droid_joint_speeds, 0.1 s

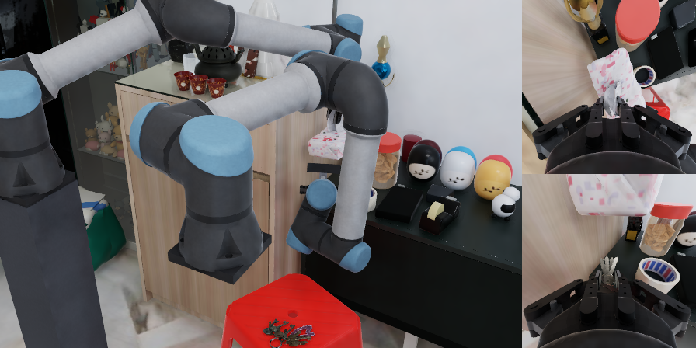R joints -197 -3 98 -242 -56 -21, 663 -177 220, 82 32 -47, 37 -93 0, 26. L joints -218 -20 37 -104 -84 -13, 781 -152 411, 3 11 -99, -42 -90 -11, 21. Camera -674 -705 1048, 77 43 -48, 48 -87 0

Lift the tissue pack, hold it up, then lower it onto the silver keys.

[0.05, 0.07, -0.19, 0.11, -0.04, 0.03, 1.00, 0.00, 0.00, 0.00, 0.00, 0.00, 0.00, 1.00]
